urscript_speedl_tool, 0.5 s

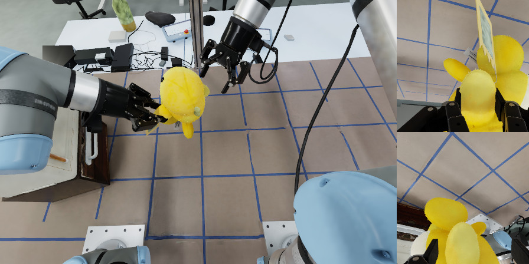R 22 386 335, -47 76 -45, 69 0 -72, 88. L -127 394 245, 62 76 19, -29 0 96, 42. Camera 792, -5 91 42, 100 5 0

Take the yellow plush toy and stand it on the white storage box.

speedl(in_tool([-0.001, 0.000, -0.081, 0.00, 0.00, 0.00]), a=5) # right
rq_move(2) # right
speedl(in_tool([0.026, 0.034, -0.257, -0.15, 0.01, -0.20]), a=5) # left
rq_move(247) # left
